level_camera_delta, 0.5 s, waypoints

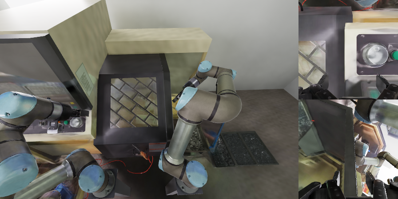R 184 619 557, -75 36 -56, 2 -83 -56, 51. L -381 504 352, 0 87 49, -100 1 -2, 87. Camera 1266, -1 74 68, 100 1 0

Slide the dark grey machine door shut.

R515487513500500500500 L500500500500500500501
